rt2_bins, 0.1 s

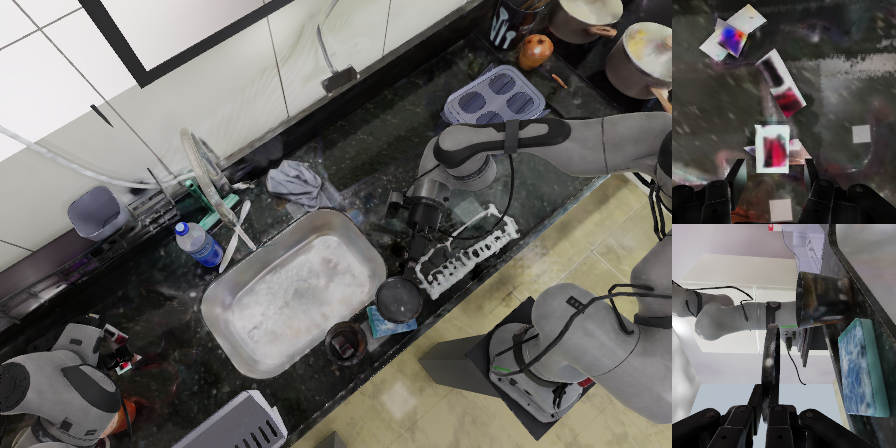R 299 -196 124, -56 82 -3, 2 -3 -100, 10. L 552 452 52, 11 1 -99, -9 -100 -2, 52. Camera 254 44 1027, 25 -19 -95, -61 -80 0

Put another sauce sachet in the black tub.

0 128 128 128 128 128 128 255 129 129 126 128 128 128 105
